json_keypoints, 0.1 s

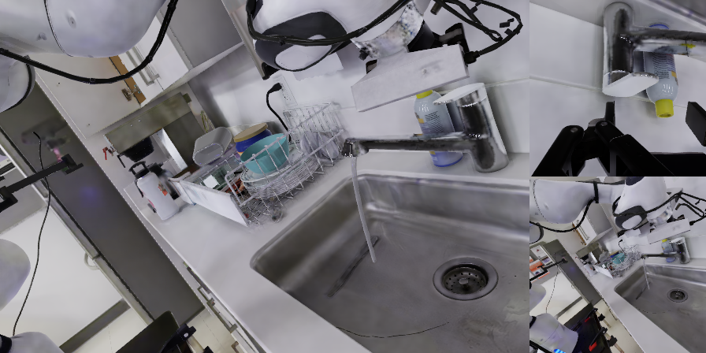R 761 -251 248, 64 28 -71, -40 91 0, 69. Camera 254 -620 422, 37 87 -31, 74 -48 -47
{"arm": {"points": [683.2, -284.6, 333.4, 778.5, -291.2, 248.2, 742.5, -209.9, 248.1]}}

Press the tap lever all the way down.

{"arm": {"points": [676.9, -286.8, 349.0, 776.4, -301.8, 263.9, 731.9, -202.6, 264.0]}}
